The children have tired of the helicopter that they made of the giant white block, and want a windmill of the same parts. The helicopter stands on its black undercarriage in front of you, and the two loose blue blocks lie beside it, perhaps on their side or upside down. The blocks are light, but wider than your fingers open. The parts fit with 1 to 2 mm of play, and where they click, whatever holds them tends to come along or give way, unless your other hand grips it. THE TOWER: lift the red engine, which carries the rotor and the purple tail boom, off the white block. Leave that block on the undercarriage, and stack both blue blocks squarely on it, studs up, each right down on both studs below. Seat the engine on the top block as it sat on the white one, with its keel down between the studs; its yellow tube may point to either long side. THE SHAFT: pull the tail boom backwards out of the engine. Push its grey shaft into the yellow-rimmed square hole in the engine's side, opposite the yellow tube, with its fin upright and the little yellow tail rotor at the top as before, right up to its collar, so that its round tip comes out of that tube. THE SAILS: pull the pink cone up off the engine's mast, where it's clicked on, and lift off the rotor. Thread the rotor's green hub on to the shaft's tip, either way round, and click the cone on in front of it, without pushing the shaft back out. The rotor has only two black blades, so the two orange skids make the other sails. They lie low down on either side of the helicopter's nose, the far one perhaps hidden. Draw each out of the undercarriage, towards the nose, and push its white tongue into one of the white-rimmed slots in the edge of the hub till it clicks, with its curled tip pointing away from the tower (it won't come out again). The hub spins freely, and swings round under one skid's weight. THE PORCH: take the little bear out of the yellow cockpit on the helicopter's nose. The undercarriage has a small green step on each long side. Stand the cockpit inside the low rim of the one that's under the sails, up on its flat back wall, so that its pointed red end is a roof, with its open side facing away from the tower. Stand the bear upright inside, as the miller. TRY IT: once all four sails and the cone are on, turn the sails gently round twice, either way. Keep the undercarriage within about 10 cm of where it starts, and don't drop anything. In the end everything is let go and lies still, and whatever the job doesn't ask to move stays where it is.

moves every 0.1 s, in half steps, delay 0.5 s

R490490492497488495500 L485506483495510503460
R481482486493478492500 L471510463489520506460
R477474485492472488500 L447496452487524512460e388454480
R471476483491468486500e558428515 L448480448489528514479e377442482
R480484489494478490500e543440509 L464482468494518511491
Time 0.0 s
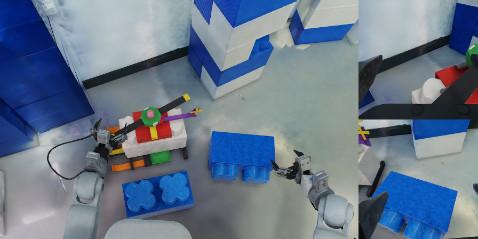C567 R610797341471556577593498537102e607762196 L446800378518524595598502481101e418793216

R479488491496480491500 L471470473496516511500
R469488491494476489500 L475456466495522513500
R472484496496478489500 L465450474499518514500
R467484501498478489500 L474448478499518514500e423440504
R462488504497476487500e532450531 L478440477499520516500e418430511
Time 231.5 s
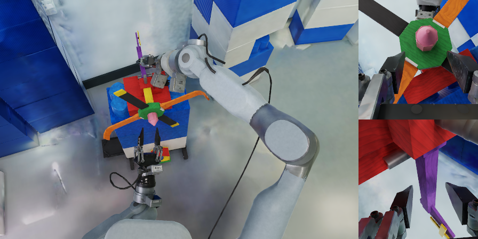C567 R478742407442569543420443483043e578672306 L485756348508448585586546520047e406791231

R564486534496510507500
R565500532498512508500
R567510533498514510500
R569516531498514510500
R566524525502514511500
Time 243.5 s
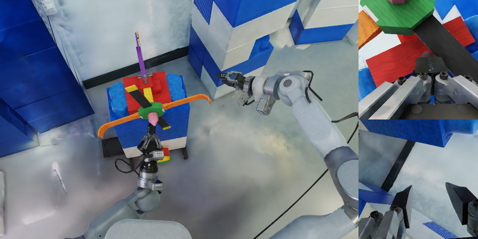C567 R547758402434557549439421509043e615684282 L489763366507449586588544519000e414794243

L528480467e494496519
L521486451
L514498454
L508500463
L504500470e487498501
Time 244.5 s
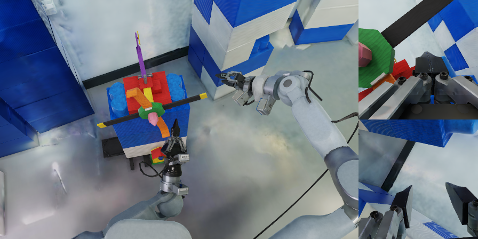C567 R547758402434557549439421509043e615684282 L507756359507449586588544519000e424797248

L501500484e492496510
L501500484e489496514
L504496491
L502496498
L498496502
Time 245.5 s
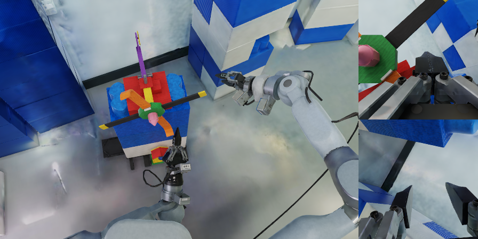C567 R547758402434557549439421509043e615684282 L508756352507449586588544519004e418795248

L458498475500500498533
L448496468500500498521
L440500467500498500511
L442496467
L446496468
L451498471
L462498477
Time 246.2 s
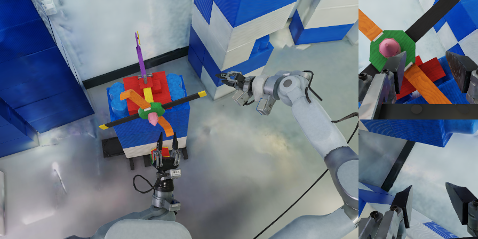C567 R547758402434557549439421509043e615684282 L497756346508449586588544519057e410793244

L469498483e477486466
L474498486e483488466
L478500489
L482498490
L484498490
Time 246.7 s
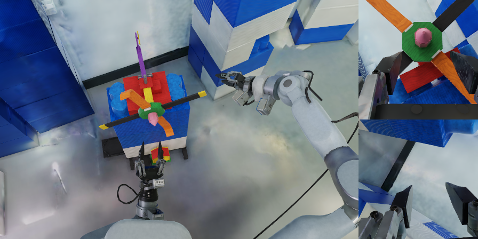C567 R547758402434557549439421509043e615684282 L485756338507449586588544519059e398787237

L486498491
L485498493e493492476
L485496493e494492472
L489500496
L495498497
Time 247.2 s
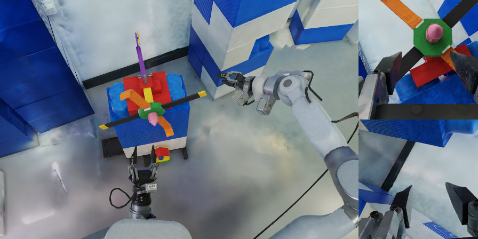C567 R547758402434557549439421509043e615684282 L480756335507449586588544519059e394785232

hold
hold
hold
hold
hold
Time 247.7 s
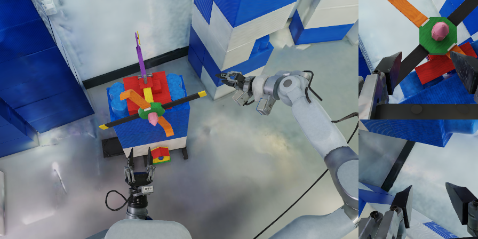C567 R547758402434557549439421509043e615684282 L478756334507449586588544519059e392783229

hold
hold
hold
hold
hold
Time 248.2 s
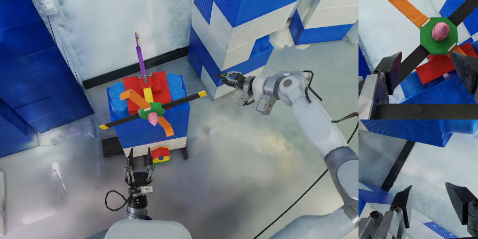C567 R547758402434557549439421509043e615684282 L478756334507449586588544519059e392783229

hold
hold
hold
hold
hold
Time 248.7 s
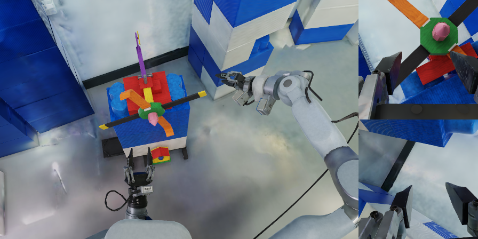C567 R547758402434557549439421509043e615684282 L478756334507449586588544519059e392783229

done
